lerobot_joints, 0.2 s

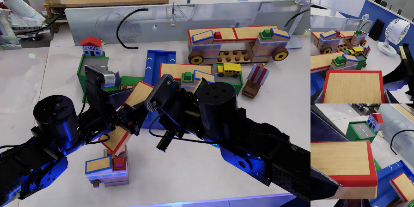R joints 40 77 54 -1 -2 -25, 329 -22 222, 66 62 -43, 75 -56 34, 13. L joints -36 75 42 27 15 -19, 326 21 251, 64 -76 -11, -68 -62 39, 63. Camera -2 0 710, 56 -2 -83, -2 -100 1
{"right_j1.pos": 40.1, "right_j2.pos": 76.6, "right_j3.pos": 54.1, "right_j4.pos": -1.0, "right_j5.pos": -1.8, "right_j6.pos": -24.7, "right_grip.pos": 15, "left_j1.pos": -35.9, "left_j2.pos": 74.5, "left_j3.pos": 42.4, "left_j4.pos": 27.2, "left_j5.pos": 14.5, "left_j6.pos": -19.4, "left_grip.pos": 72}

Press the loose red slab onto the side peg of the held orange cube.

{"right_j1.pos": 40.1, "right_j2.pos": 76.6, "right_j3.pos": 54.1, "right_j4.pos": -1.0, "right_j5.pos": -1.8, "right_j6.pos": -24.7, "right_grip.pos": 0, "left_j1.pos": -36.3, "left_j2.pos": 75.3, "left_j3.pos": 41.8, "left_j4.pos": 28.5, "left_j5.pos": 14.0, "left_j6.pos": -18.9, "left_grip.pos": 26}
